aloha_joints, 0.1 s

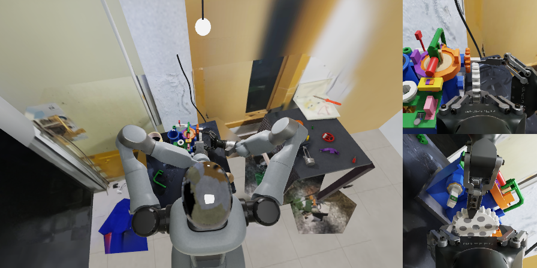R joints -141 -61 51 99 28 22 40, 536 -15 84, 49 83 -28, 54 -4 84, 93. L joints 145 72 -86 -118 -132 -27 -73, 503 -11 98, 78 -5 -63, -7 -100 0, 15. Camera -173 16 1247, 54 -3 -84, -8 -100 -2
[2.537, 1.259, -1.503, -2.066, -2.310, -0.475, -1.268, 0.15, -2.461, -1.070, 0.898, 1.730, 0.484, 0.386, 0.693, 0.91]

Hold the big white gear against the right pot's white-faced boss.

[2.537, 1.260, -1.504, -2.068, -2.310, -0.475, -1.268, 0.00, -2.458, -1.070, 0.897, 1.731, 0.485, 0.387, 0.692, 1.00]
